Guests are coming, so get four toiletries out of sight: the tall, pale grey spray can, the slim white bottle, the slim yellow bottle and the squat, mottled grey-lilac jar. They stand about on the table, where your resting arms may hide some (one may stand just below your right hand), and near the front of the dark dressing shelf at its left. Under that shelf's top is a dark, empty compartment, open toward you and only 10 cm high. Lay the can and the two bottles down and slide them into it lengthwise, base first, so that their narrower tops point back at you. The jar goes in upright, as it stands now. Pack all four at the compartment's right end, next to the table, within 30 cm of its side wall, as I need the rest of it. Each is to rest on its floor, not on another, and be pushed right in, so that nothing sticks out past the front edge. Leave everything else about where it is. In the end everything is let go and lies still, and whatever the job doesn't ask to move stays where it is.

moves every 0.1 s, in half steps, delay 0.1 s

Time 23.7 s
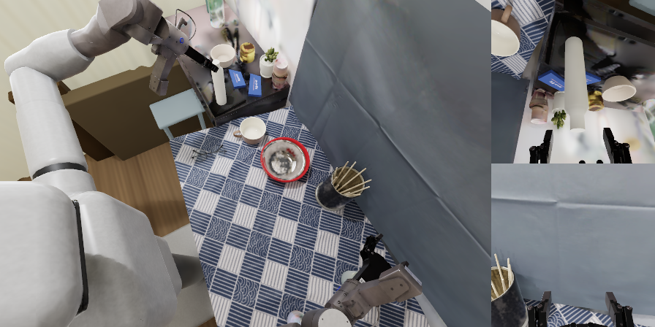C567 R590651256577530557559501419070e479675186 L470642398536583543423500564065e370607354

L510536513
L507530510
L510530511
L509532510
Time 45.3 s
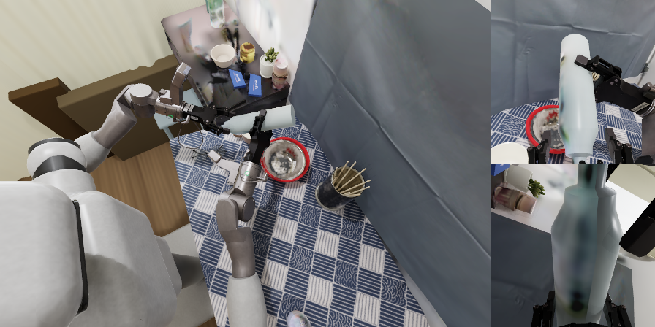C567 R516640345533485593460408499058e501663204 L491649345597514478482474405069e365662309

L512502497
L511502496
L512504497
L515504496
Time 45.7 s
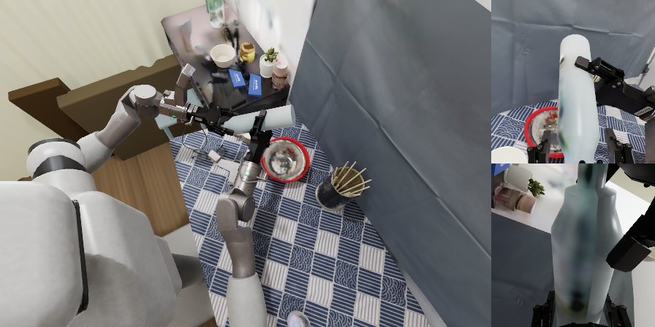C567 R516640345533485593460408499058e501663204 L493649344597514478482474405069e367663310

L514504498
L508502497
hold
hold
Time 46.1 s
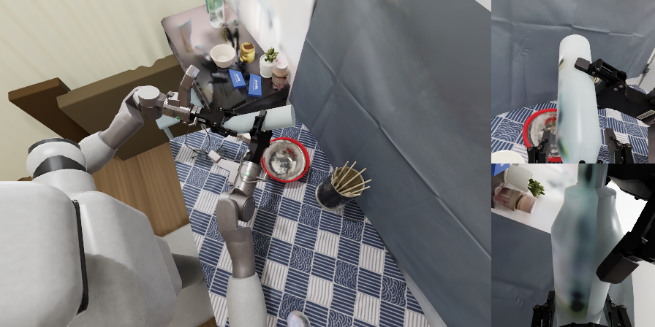C567 R516640345533485593460408499058e501663204 L495650344597514478482474405069e368663311

hold
hold
L500502500500500500460
L500500500500500500460
L500500500500500500460
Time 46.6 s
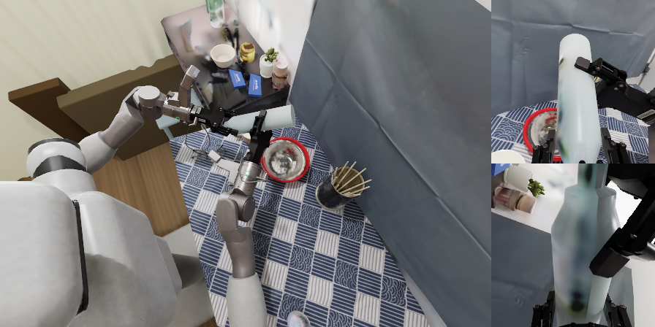C567 R516640344533485593460408499058e501663204 L495650344596514478482474405056e368663311

L500500500500500500460
L500500500500500500460
L500500500500500500460
hold
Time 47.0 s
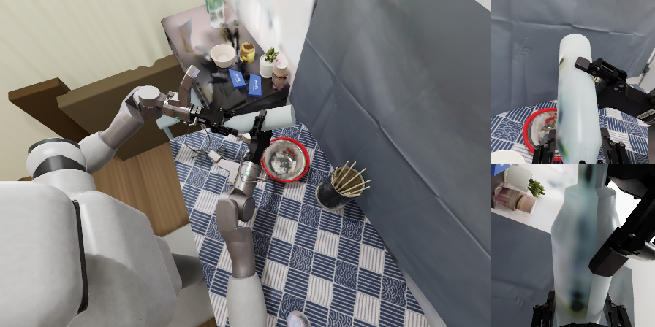C567 R516640344533485593460408499058e501663204 L495650344596514478482474405056e368663311

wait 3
R500500500500500500514
R500500500500500500512
R500500500500500500511
hold
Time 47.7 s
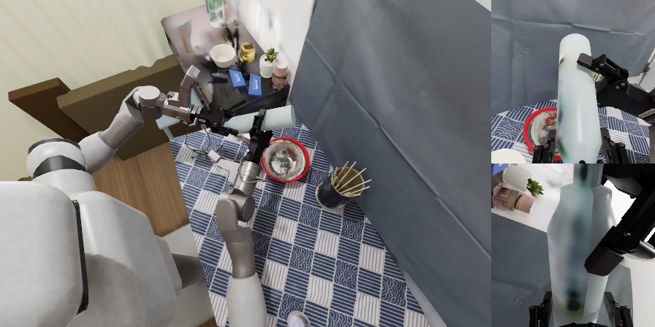C567 R515640344533484593460408499069e501663203 L495650344596515478482474405056e368663311

hold
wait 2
R498504490
R494504480
R483510455
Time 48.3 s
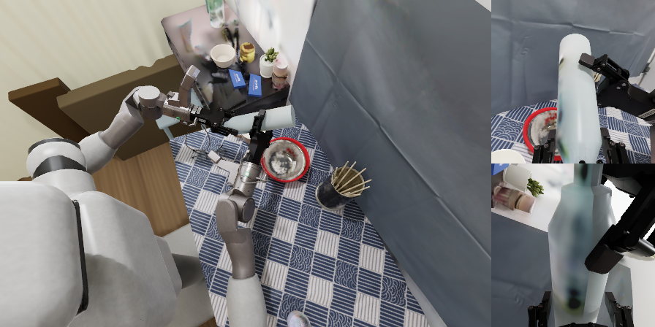C567 R515640343534484593460408499069e501664201 L495650344596515478482474405056e368663311

R475514437
R481514454
R488512453500500504500 L495504502498498499490
R488510438501500507500 L489506506495496496490
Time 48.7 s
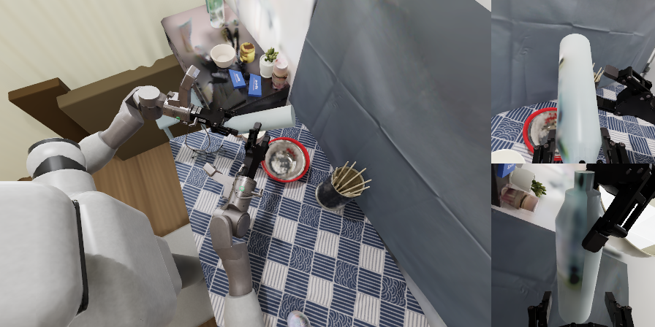C567 R512641332534484593461408498069e501665192 L495650344597514478482474405056e368663310

R491512450 L490506507
R507508450502504514500 L479512513493492497490
R518504438507506523500 L466520518488488493490
R513504455504504517500 L472518514491492496490
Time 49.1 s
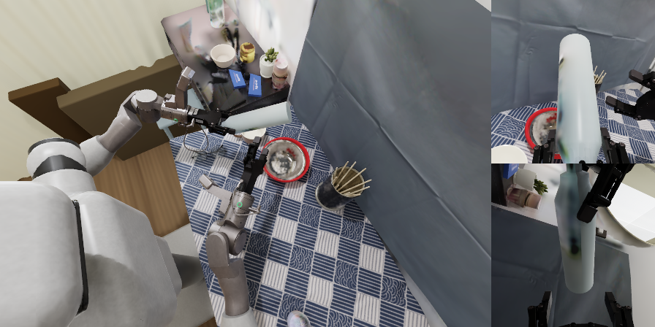C567 R512643321537485592470405497069e499666182 L491652346598509483486469406056e366663305

R523506458505506519500 L467522516492490499490
R535500445509510528500 L455524522491488496490
R532504453506508522500 L461524518493490497490
R530502456506508520500 L458528521496490500490
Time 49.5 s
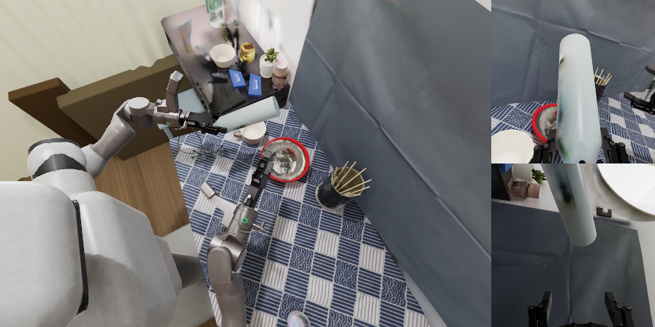C567 R519644311544488589487401494069e495667173 L483657350599506490492464407056e362662295

R540500450509510524500 L447532525496488500490
R536500453508508521500 L449534526497488501490
R537500455507508518500 L450532524498488504490
R543500453508510521500 L445536526500488504490
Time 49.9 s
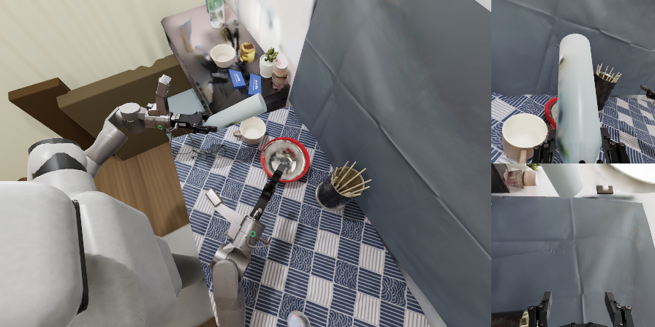C567 R525644303550490586500401489069e492666167 L475662354600506497499463407056e360660290

R546500450507512523500 L440540528502488505490
R547498448508512521500 L439540530501488507490
R549496449509512519500 L439538530501488507490
R550498450509512519500 L439540530502488505490
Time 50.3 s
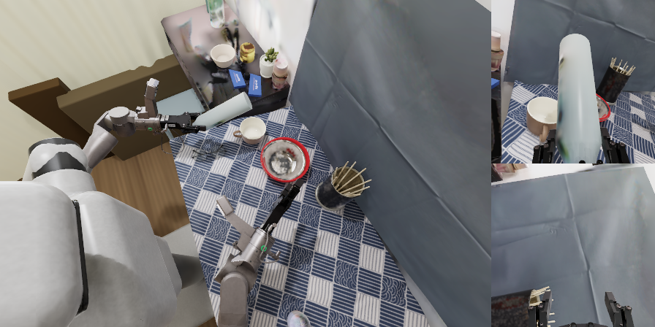C567 R536643292559494580517403481069e489666161 L461671361599510506509465407056e357657284

R532498468506508511500 L461526518501492503490
R536498468506508511500 L461526518500492504490
R546498459509510519500 L451530522502490505490
R557494451509514519500 L439540530501486507490
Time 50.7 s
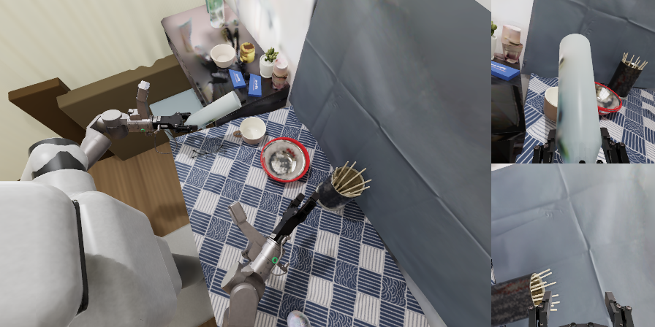C567 R545643285565497576526407474069e486665158 L452677365598512513516467407056e356656282

R535496470506508511500 L462524516500492504490
R535498470506508511500 L462524516503494503490
R546498459508512517500 L451530522503492503490
R559494450510514517500 L439540530501486507490e486484496
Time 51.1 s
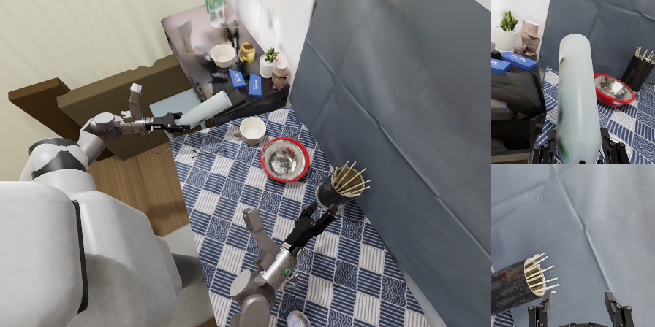C567 R554643277571501571534412467069e484665157 L443682370597515519523469408056e355654280

R538496469506508511500 L460526517500492504490e485484500
R538496469506510511500 L460526515500494504490
R548498460510512517500 L452530520502492505490
R557492451512514518500 L441536529502488505490
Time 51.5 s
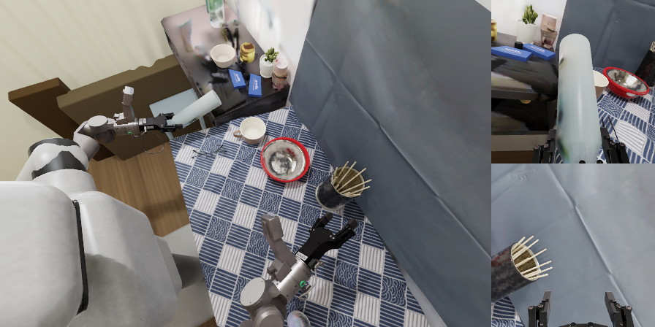C567 R561642271575504566540417461069e483665157 L436687373595517524529470409056e353652280

R539496467506510511500 L461524518501492503490
R539498467506510511500 L461524518500492504490e491490505
R550500461510510517500 L455528524504492506490e490490509
R561496450512514518500 L445538526503490508490
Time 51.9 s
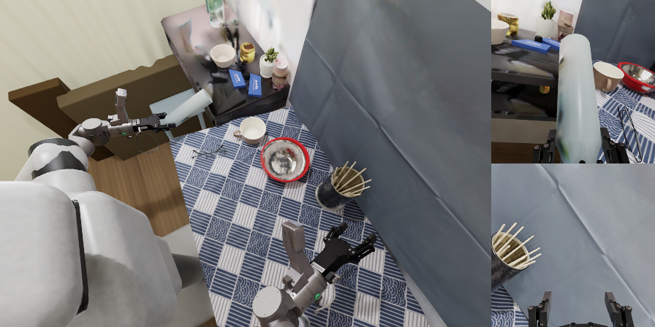C567 R572642262579510561546425452069e482666158 L425693378593520532536473411056e352652280

R541494468506510511500 L465526515500494504490
R538494469508508512500 L468522519501494507490
R548494460512510518500 L465526526504494511490
R559492451512514518500 L458530532504492511490
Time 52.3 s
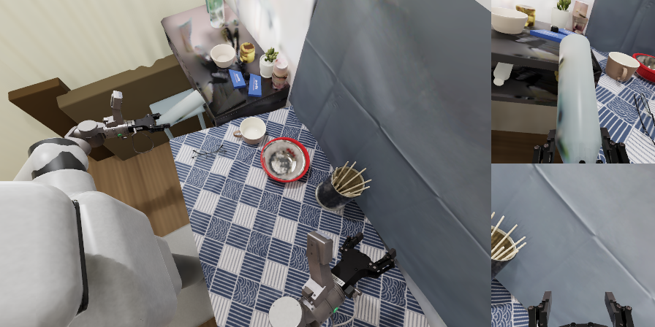C567 R579642256581516557551433446069e483667160 L419698382590524536541476412056e352651282

R558490453513512519500 L459530532503494512490
R559492451516512522500 L461532533504496517490
R549492458514510517500 L470526528504496515490
R548490460516510518500 L476526531504498517490
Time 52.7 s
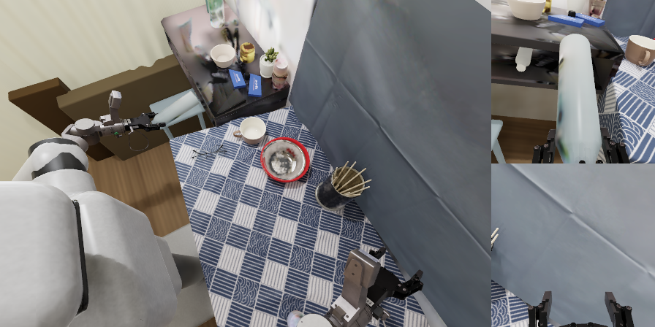C567 R591641246582523552556449435069e487668165 L411706388586533540547483413056e351651286

R553494454521510522500 L478530536504498521490
R542490464516508514500e519496511 L485520528504500515490
R537492466515506515500e520494509 L491520525504502517490
R537496466518506519500 L494524528503502523490
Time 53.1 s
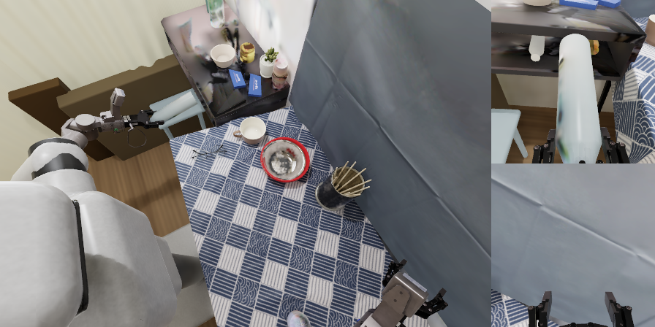C567 R597641240581528552559463428069e490668168 L408710393581541541548491413056e350650290

R537490466518506514500 L498518525502502521490
R527494475516504514500 L501512513501504513490
R524496476516504514500 L502508510500504509490
R521494481515502511500 L500508509500502509490
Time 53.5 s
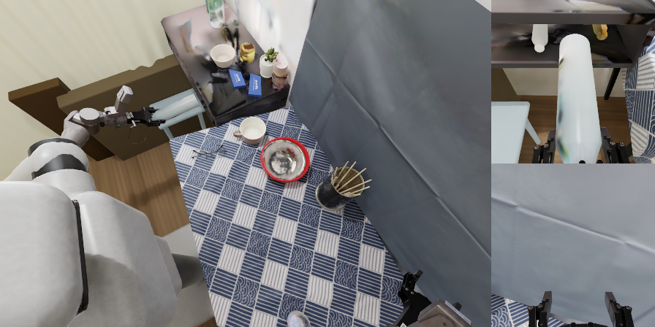C567 R603640235580530553559478423069e493667170 L408713397577549540547497412056e349649294

R518496484511502509500 L499506506501500507490
R515496485509502509500 L502504505501500507490
R508498492505502504500 L501504503
R508498492505502502500
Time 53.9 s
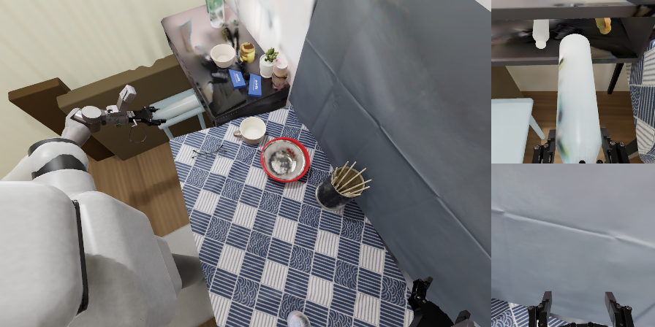C567 R606639232578531554560486421069e495667172 L408714398575552540548500412056e349649295

R509498491508500506500
R512498488508500506500
R512496488507502505500
R507498494
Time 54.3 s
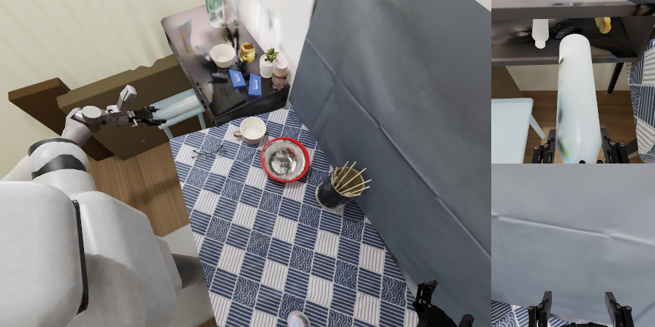C567 R608639230577532555560492420069e495666173 L408714398575552540547500412056e349649295

R503498499
hold
hold
L510500507
L521500512
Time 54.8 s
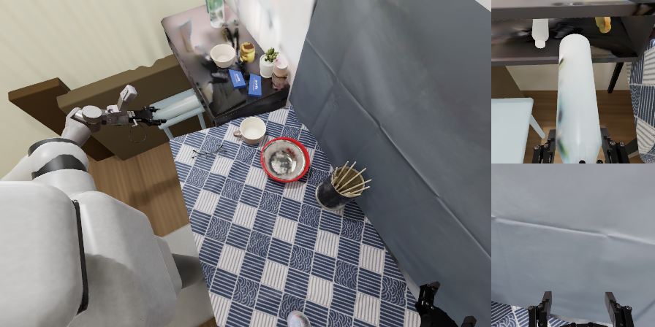C567 R608639230577532555560493420069e496666173 L408714398575553540548500412056e350649296

L545500522
L561502531
L549498524
L547500523
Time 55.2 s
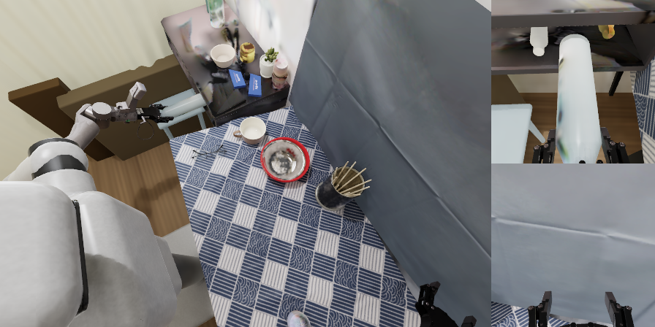C567 R608639230577532555560493420069e496666173 L418715404575553540547500412056e352652301

L555504529
L556500527
L555500529498502499490
L561504531
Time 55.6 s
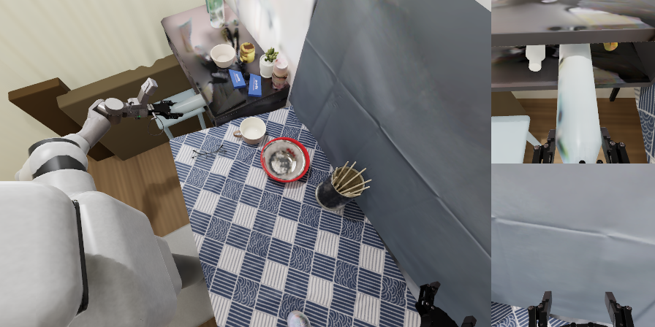C567 R608639230577532555560493420069e496666173 L427716408574554540547499412056e356655306

L555498529
L555498529
L560504533
L556500527
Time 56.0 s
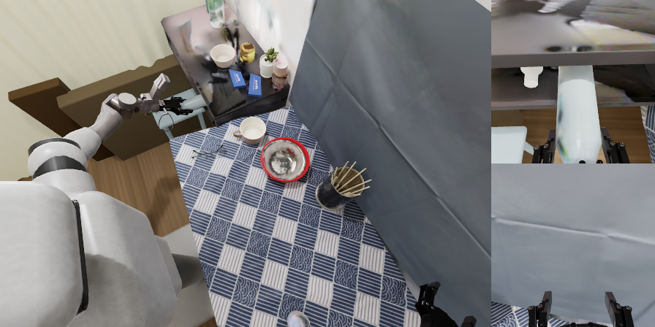C567 R608639230577532555560493420069e496666173 L440716415575554539547499412056e362657315

L555498529
L560502533
L555500529500500500490
L555500529
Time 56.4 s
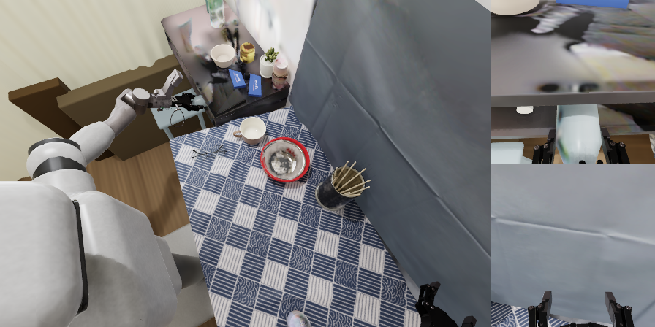C567 R608639230577532555560493420069e496666173 L450716420575554539547499412056e368659321

L553502528
L552498525
L528498515
L523500512
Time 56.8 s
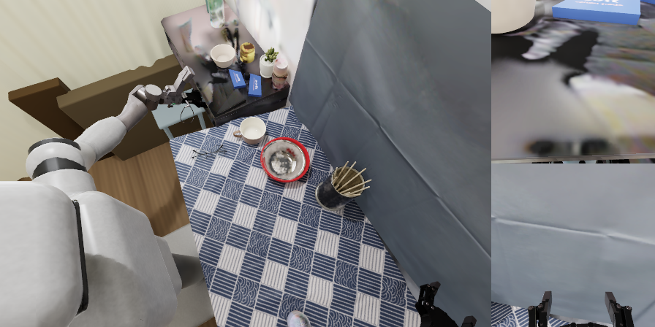C567 R608639230577532555560493420069e496666173 L458717424575554539547499412056e375661326

L524504515
L527502514
L520500513
L517502510
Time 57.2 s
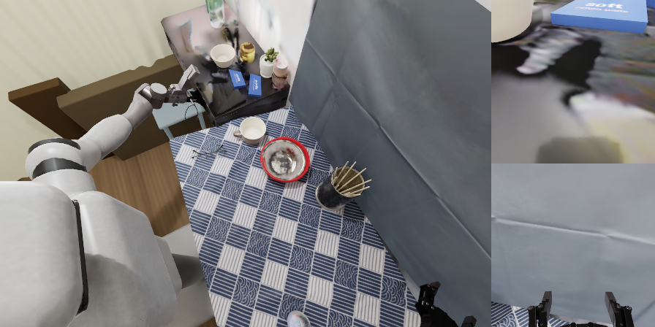C567 R608639230577532555560493420069e496666173 L462718427574554539547499412056e378661328

L514500508
L512500507
L512500507
L514502508
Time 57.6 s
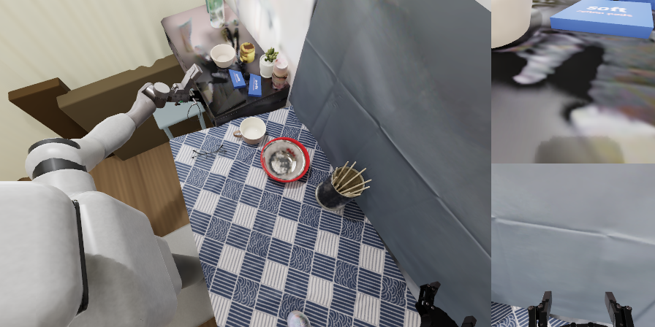C567 R608639230577532555560493420069e496666173 L465718428574554539547499412056e381661330

L512502507
L507500503
hold
hold
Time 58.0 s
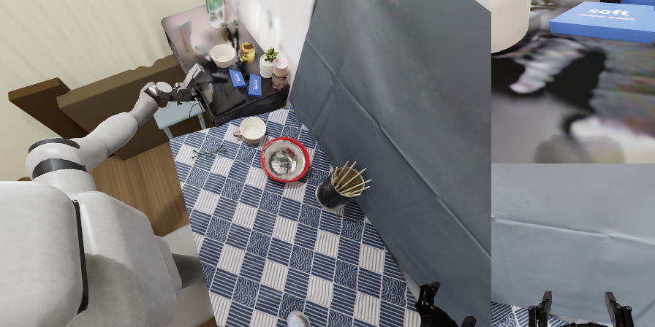C567 R608639230577532555560493420069e496666173 L466719429574554539547499412056e382661331

hold
L500500500499502502514
L500500500499502502511
L500500500500500500509
L499506497
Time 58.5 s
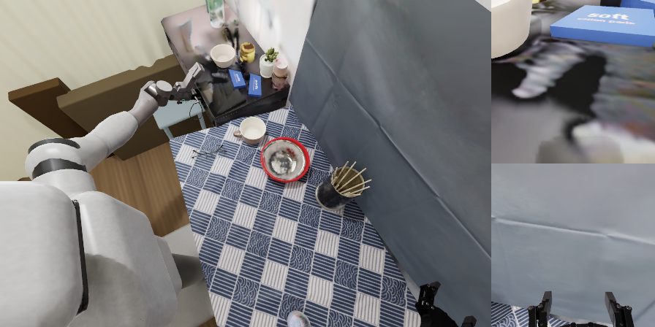C567 R608639230577532555560493420069e496666173 L466718429575554539547500412065e382661331

L499506497
hold
hold
L489496495
L479490488
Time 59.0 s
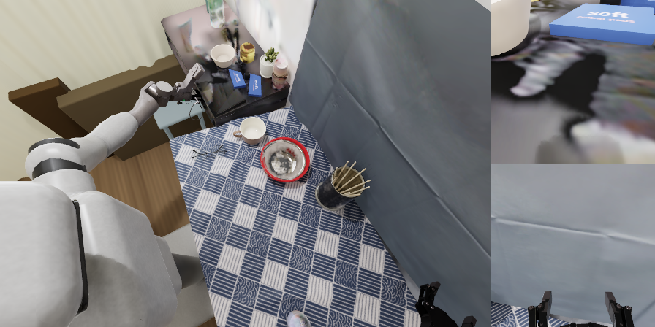C567 R608639230577532555560493420069e496666173 L466718429574554539547500412065e380661330

L461478480
L447470472
L455476478
L454476475
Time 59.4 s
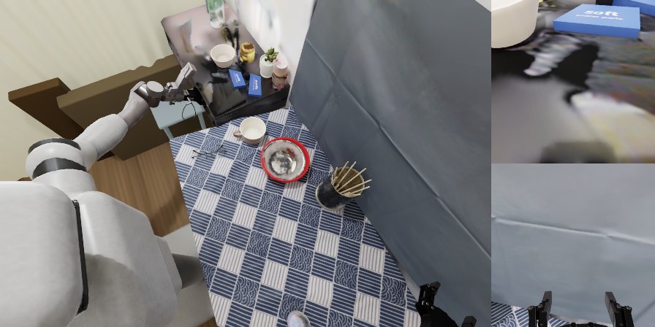C567 R608639230577532555560493420069e496666173 L457714425574554539547500412065e373659325

L448470468
L450474474
L461472465497506503500
L464464453493510506500
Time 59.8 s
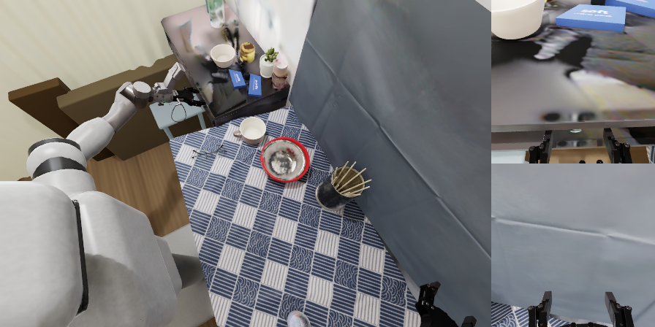C567 R608639230577532555560493420069e496666173 L449708418575555537545499411065e365657320

L475474472498506504500
L492476464495512507500
L502474442490520509500
L503474464495514507500
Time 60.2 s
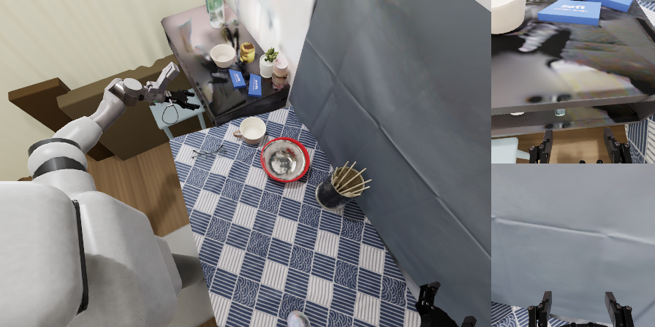C567 R608639230577532555560493420069e496666173 L446703408575560527537496407065e359652319

L512480464492514508500
L522478444487522510500
L523476453490520509500
L520478454490520509500
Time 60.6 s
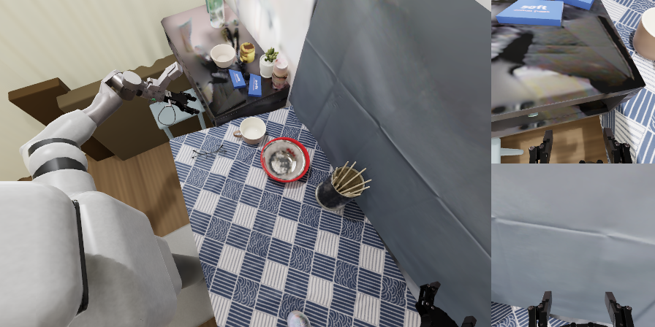C567 R608639230577532555560493420069e496666173 L449700399574566513526491404065e356647322

L523476442486524511500
L521478452491520509500
L521478452491522509500
L524478441486524511500
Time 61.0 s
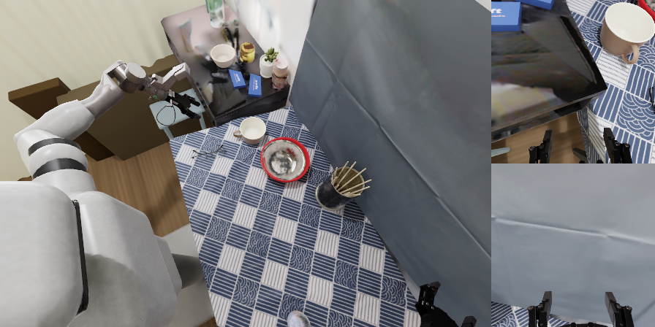C567 R608639230577532555560493420069e496666173 L453696389569572496512483402065e355641328

L524480451490520509500
L521482448490522509500
L522480440486524511500
L522482451489520510500
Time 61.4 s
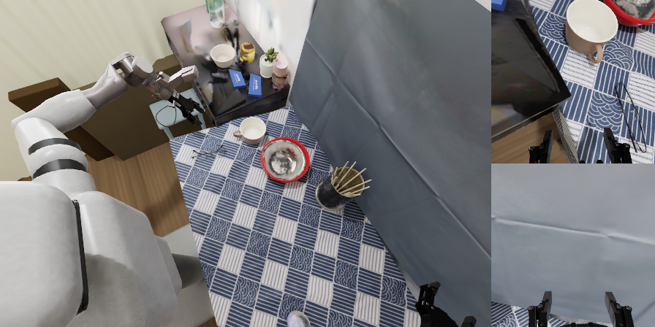C567 R608639230577532555560493420069e496666173 L457692377562575479498475403065e357635334

L523484449492518508500
L525482439490520509500
L524484445490520507500e515460535
L523486447492516503500e515462531
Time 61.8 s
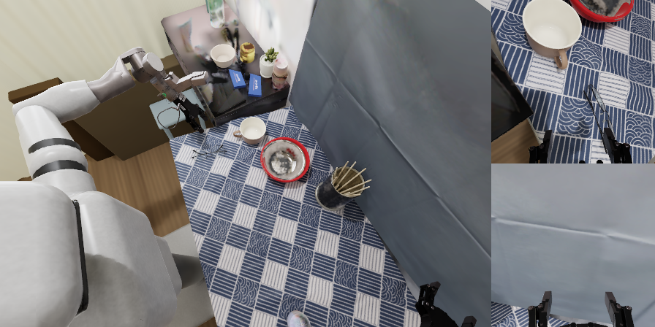C567 R608639230577532555560493420069e496666173 L462688367555576466487467406065e360630341

L523492438493516506500
L522492440493516506500
L526490441495514502500
L530492437494512499500
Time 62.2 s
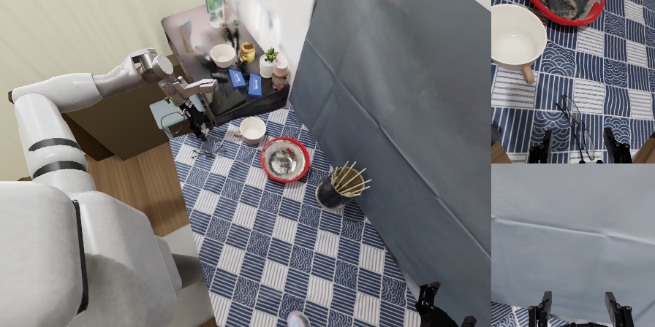C567 R608639230577532555560493420069e496666173 L467686355549576457479462410065e362625346

L528492436494512499500
L527494438496510500500
L531494435496508498500
L530494432497508497500
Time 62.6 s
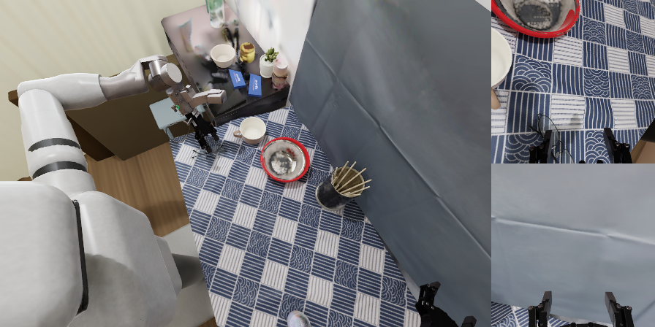C567 R608639230577532555560493420069e496666173 L473685342547574451473459413065e365624348

L530496432497508497500
L531496430496506494500e517498512
L531498430496506494500
L518500455
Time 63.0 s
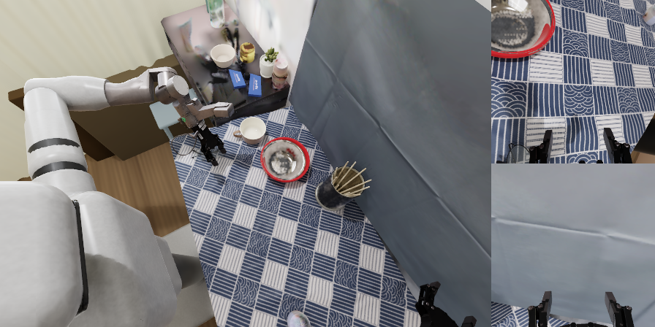C567 R608639230577532555560493420069e496666173 L479685328547571447468458415065e368625350

L519498456500504496500
L529498445501504494500
L532496427496506494500
L521496452497504497500
